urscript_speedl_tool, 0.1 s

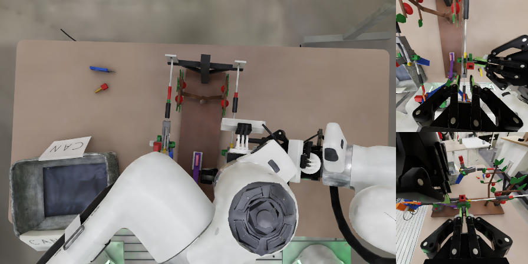R 104 645 -40, -86 50 8, 8 -2 100, 10. L 63 604 -82, 2 100 -1, 100 -2 -9, 30. Camera 852, -2 100 2, 100 2 0

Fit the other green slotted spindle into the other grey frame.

speedl(in_tool([-0.004, 0.000, -0.003, 0.00, 0.00, 0.00]), a=5) # right
rq_move(255) # right
speedl(in_tool([0.000, 0.000, 0.000, 0.00, 0.00, 0.00]), a=5) # left
rq_move(167) # left
